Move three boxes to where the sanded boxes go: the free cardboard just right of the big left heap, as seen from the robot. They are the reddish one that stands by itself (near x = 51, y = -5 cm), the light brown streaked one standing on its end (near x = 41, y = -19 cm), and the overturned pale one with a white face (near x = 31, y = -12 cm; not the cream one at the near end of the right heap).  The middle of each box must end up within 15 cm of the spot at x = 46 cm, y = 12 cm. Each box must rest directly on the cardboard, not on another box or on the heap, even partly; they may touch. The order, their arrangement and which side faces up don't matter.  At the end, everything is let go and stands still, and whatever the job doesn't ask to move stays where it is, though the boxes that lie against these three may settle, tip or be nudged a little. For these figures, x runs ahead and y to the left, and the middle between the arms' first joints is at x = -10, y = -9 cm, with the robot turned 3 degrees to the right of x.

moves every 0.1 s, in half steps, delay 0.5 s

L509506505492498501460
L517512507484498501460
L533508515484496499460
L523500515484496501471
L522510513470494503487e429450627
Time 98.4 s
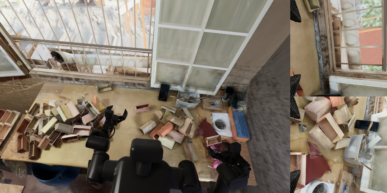C556 R616774348476559578596502528095e593784253 L457773417525526593596502474095e430803299

L517514519456486505495e413426650
L530518521444482503500e358384661
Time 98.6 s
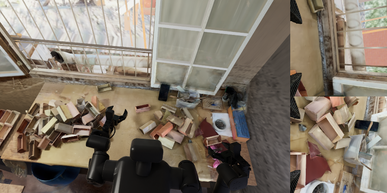C556 R616774348476559578596502528095e593784253 L457775417524531592597501475083e431803303

L536528522432476503500e306320676
L524556520416468508500e297260685
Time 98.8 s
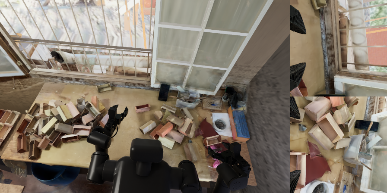C556 R616774348476559578596502528095e593784253 L462776418523534591597500475055e433802309

L497592519405456515500e339228678
L464610526407446525500e405234653
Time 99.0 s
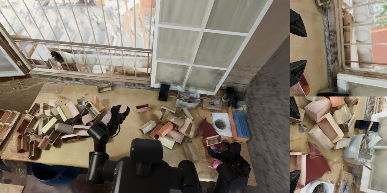C556 R616774348476559578596502528095e593784253 L465778420522538590597499476048e429800314

L455600534417442528500e472262628
L462576543429442526500e524298610
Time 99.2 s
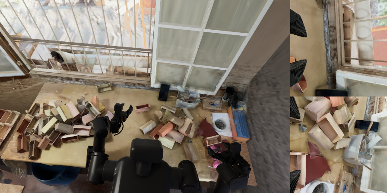C556 R616774348476559578596502528095e593784253 L472775422525541588597496475047e422794323

L477548546445450521500e559340588
L501520546462462516500e575386565
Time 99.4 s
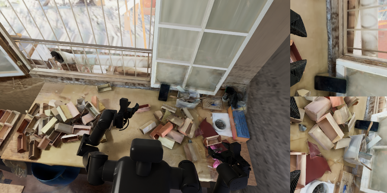C556 R616774348476559578596502528095e593784253 L484774423528553580596488475047e410781337

L515504532479478509500
L515504520488488504500
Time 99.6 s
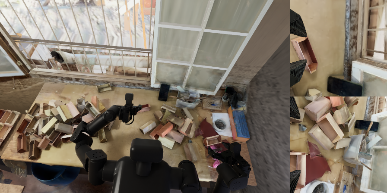C556 R616774348476559578596502528095e593784253 L487780423523567571597487481047e404768346

L508504509494494501500
Le505484503
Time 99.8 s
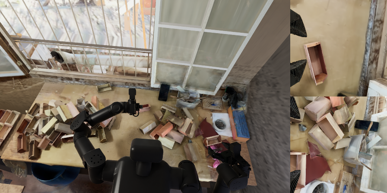C556 R616774348476559578596502528095e593784253 L485790425504587549600492505047e407748358

Le500486500
L496496503
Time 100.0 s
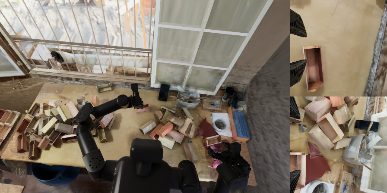C556 R616774348476559578596502528095e593784253 L486792429495593538599498517047e414738364

hold
hold
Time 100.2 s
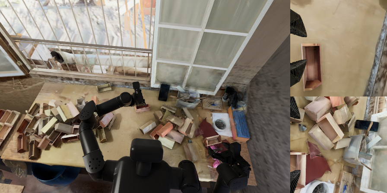C556 R616774348476559578596502528095e593784253 L487793430493594534598500520047e418736366

hold
hold
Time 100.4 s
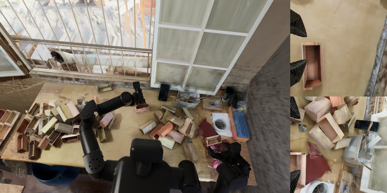C556 R616774348476559578596502528095e593784253 L488793430493594533598500521047e419735366

L494516501500496500500
L490532502500494500500
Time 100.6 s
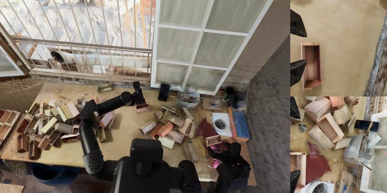C556 R616774348476559578596502528095e593784253 L488793430493594533598500521047e419734366

L484552503498494500500
L485564505498494500500e496498499
L485566510e500490502
L483556517
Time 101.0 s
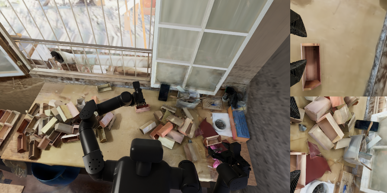C556 R616774348476559578596502528095e593784253 L487793431493594534598500521047e418734366

L490540516
L495534509
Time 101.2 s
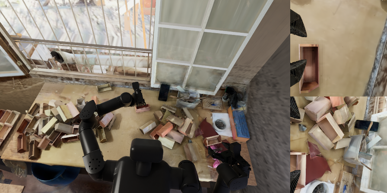C556 R616774348476559578596502528095e593784253 L486796431492594534597500523047e418735366

L499522504500500502460
L498510500500500502460e504490501
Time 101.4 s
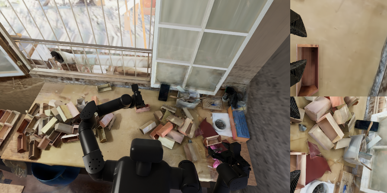C556 R616774348476559578596502528095e593784253 L486803432493594533597499525047e418736366

L500504498500500500463e502488502
L500498500500500500482
